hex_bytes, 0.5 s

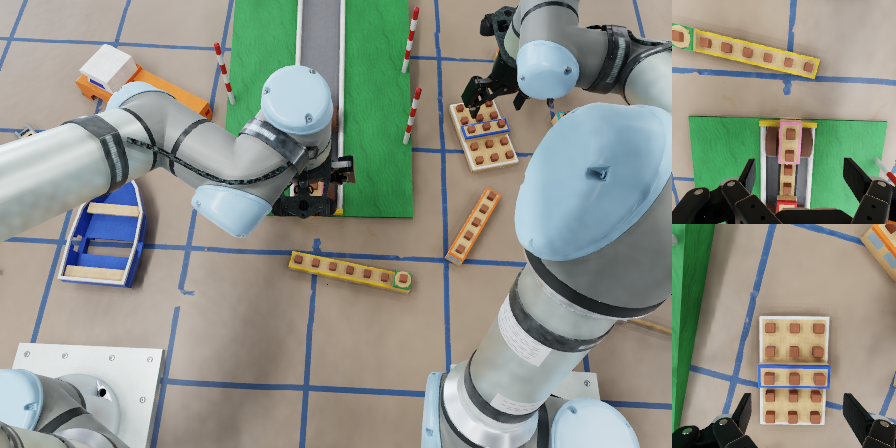R 314 809 582, 0 100 0, 98 0 21, 87. L -37 753 389, 0 99 17, -100 0 -2, 87. Camera 900, 1 92 39, 100 -1 0

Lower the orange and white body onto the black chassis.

8008008008008008000107529467F07EB82A730000
